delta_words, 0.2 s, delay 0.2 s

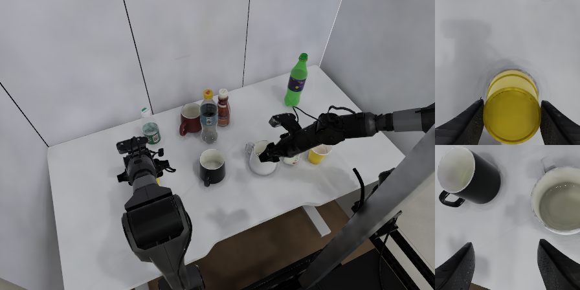R 157 754 518, -54 82 19, 76 38 53, 54. L -218 799 480, -16 90 40, 93 1 36, 48. Camera 921, 0 81 59, 100 0 0

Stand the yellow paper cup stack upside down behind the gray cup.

R right 1 down 11 away 12 tipaway 5 ccw 10 tipright 8 close 8 L left 44 down 26 near 4 tipnear 8 ccw 8 tipright 4 close 2
